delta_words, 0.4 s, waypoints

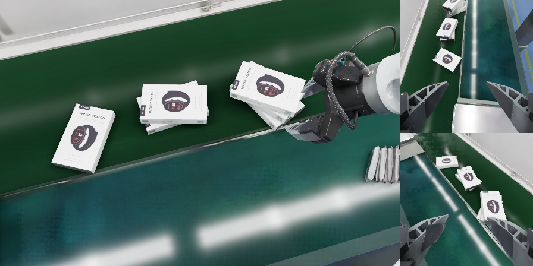R 186 560 301, -48 84 25, 41 -3 91, 79. L -382 565 152, 42 87 25, 30 13 -95, 79. Camera 787, 0 91 42, 100 0 0

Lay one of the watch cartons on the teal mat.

R left 113 down 34 near 1 tipnear 3 ccw 6 tipright 6 L right 8 down 32 away 39 tipnear 4 cw 14 tipleft 6
